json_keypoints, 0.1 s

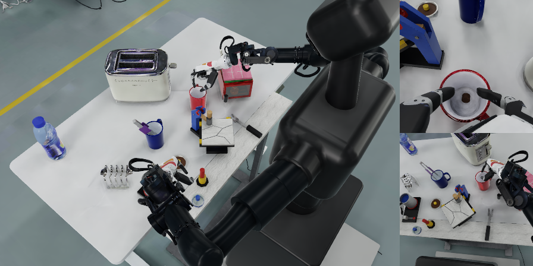R 536 -110 117, -1 71 -71, 100 1 0, 27, tips -16 108 203, -18 158 209, -23 117 143, -43 121 142, -62 127 142. L 285 250 170, -49 -46 -74, 84 -47 -26, 30, tips 1 120 183, 6 176 185, 14 135 130, 34 139 128, 53 146 128. Camera -84 644 1135, 37 -46 -81, -78 -63 0
{"right": {"points": [536.3, -194.9, 202.1, 512.1, -110.4, 117.1, 559.0, -109.9, 117.2], "thumb": [-16.2, 108.1, 203.3], "index": [-18.3, 157.8, 209.1], "middle": [-22.6, 116.7, 143.0], "ring": [-43.0, 121.4, 142.4], "little": [-61.7, 127.1, 142.1]}, "left": {"points": [343.6, 305.4, 259.1, 306.2, 238.6, 163.4, 264.2, 262.0, 176.5], "thumb": [0.6, 120.4, 183.3], "index": [6.5, 176.3, 185.1], "middle": [14.3, 134.6, 130.1], "ring": [34.2, 139.0, 128.3], "little": [53.1, 146.4, 127.5]}}

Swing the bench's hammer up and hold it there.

{"right": {"points": [528.0, -191.7, 232.8, 498.7, -105.5, 149.7, 554.5, -105.0, 149.3], "thumb": [-16.2, 108.9, 203.1], "index": [-18.3, 157.1, 208.9]}, "left": {"points": [343.8, 305.5, 258.9, 308.6, 237.2, 162.6, 261.8, 263.4, 177.2], "thumb": [0.7, 120.6, 183.3], "index": [6.5, 176.1, 185.1], "little": [53.1, 146.4, 127.4]}}
